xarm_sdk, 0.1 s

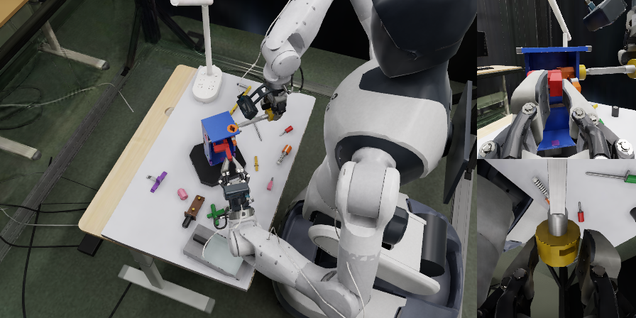R 297 -64 231, 1 0 -100, 70 -71 1, 40. L 363 142 230, 48 -71 52, -82 -57 -1, 12. Camera 110 743 1244, 19 -51 -84, -94 -35 0
right.set_servo_cartesian([296.5, -63.5, 230.6, 179.7, -0.1, 44.5])
right.set_gripper_position(270)
left.set_servo_cartesian([362.6, 141.6, 229.9, -0.6, -58.8, 125.1])
left.set_gripper_position(81)

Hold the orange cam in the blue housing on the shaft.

right.set_gripper_position(0)
left.set_servo_cartesian([362.5, 140.4, 228.9, -0.5, -58.8, 125.0])
left.set_gripper_position(0)
